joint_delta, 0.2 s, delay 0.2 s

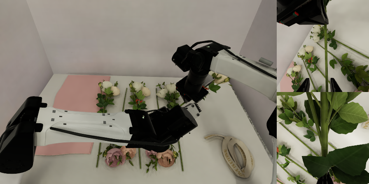R joints 35 113 110 -75 9 85, 363 -178 190, 25 -2 -97, -75 -64 -18, 4. L joints -76 121 101 -28 -50 11, 259 -84 212, 84 -25 -47, -53 -52 -67, 31. Camera -156 16 691, 75 0 -66, 1 -100 1

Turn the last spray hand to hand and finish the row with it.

R500497509490521503496 L485520480540448536501
